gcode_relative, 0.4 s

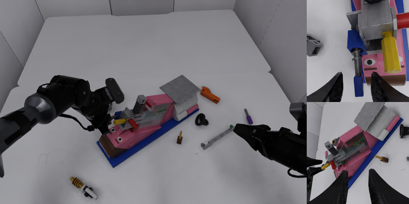R 249 -192 266, 75 46 -47, -3 -70 -72, 24. L 395 154 152, 31 -15 -94, -88 -41 -23, 32. Camera 7 37 688, 63 -5 -77, -8 -100 0

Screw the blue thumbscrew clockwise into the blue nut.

T1 G91 G1 X0.0 Y0.0 Z0.0 A0.0 B0.0 C0.0 S24.6
T2 G91 G1 X0.0 Y-1.2 Z0.1 A-0.1 B-0.1 C0.0 S32.8
